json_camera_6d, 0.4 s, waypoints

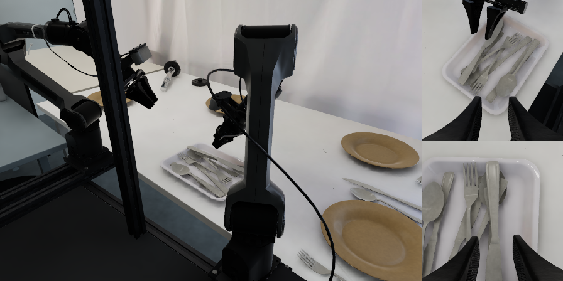R 28 3 852, -49 59 64, 57 -33 75, 31. L -164 -108 782, 67 68 29, -13 49 -86, 25. Camera 510, 0 -87 -49
{"right": {"position": [0.028, 0.003, 0.852], "rotation": [-0.655, -0.735, 0.176, 0.575, -0.333, 0.747], "gripper": 0.031}, "left": {"position": [-0.164, -0.108, 0.782], "rotation": [0.727, -0.541, -0.422, -0.133, 0.492, -0.860], "gripper": 0.025}}

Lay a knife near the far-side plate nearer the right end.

{"right": {"position": [0.002, 0.041, 0.887], "rotation": [-0.650, -0.740, 0.174, 0.574, -0.329, 0.750], "gripper": 0.026}, "left": {"position": [-0.164, -0.108, 0.782], "rotation": [0.728, -0.541, -0.421, -0.133, 0.491, -0.861], "gripper": 0.025}}
